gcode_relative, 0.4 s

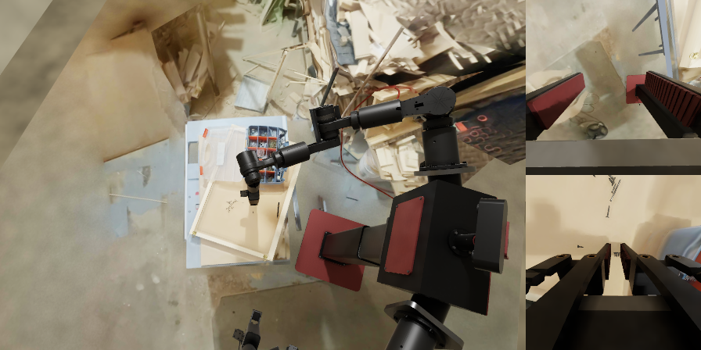R 534 -28 45, 3 1 -100, 37 -93 0, 16. L 378 450 167, 3 -5 -100, -2 -100 5, 86. Camera 421 185 1273, 8 -26 -96, -95 -31 0

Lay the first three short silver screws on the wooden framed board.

T1 G91 G1 X-0.8 Y0.0 Z0.0 A0.0 B0.0 C0.0 S16.9
